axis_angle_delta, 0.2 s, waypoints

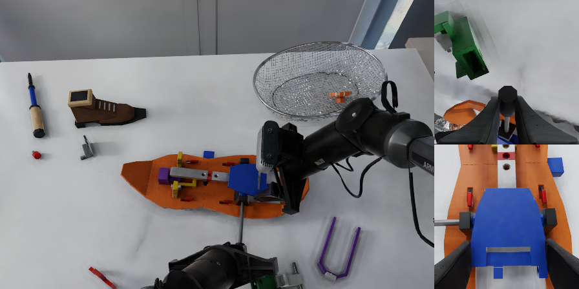R 394 -101 61, 10 56 -82, 99 -13 3, 66. L 259 -44 55, 49 -40 -78, 13 91 -39, 16. Camera 83 -6 643, 56 -2 -83, -3 -100 0

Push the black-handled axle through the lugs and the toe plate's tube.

right position: -0.7 0.5 -0.1; rotation: 0.30 0.67 0.68 1.7; gripper: 2.5
left position: 1.9 0.2 0.0; rotation: 0.33 -0.59 0.74 1.8; gripper: 0.0
